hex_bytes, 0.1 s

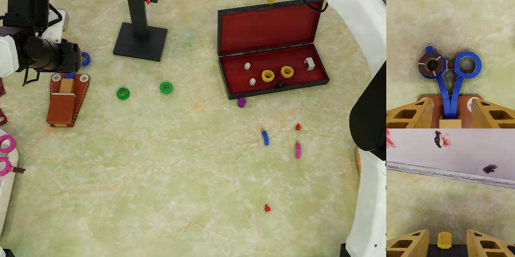R 205 531 604, -13 72 68, 98 0 19, 33. L -268 640 467, 1 85 53, 100 0 -2, 34. Camera 707, 3 91 42, 100 -4 0

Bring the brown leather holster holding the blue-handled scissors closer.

800800800800800800A207FB80183F7FA7F67FEA33
